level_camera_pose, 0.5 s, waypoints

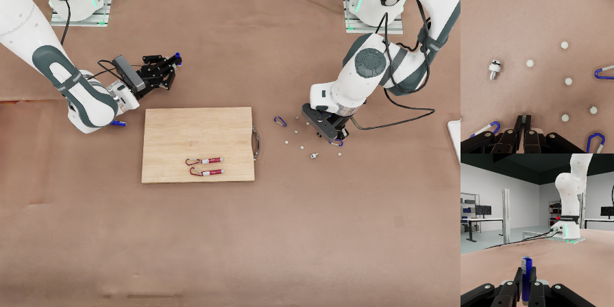R -161 944 618, 78 -1 62, 62 1 -78, 13. L 288 1017 407, -8 99 -7, -63 0 78, 7. Camera 1030, 0 95 32, 100 0 0
R460736405578499562562501422013 L572754352492599493437500578007

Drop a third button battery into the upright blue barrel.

R460736405578499562562501422000 L566739356493600495437499578000
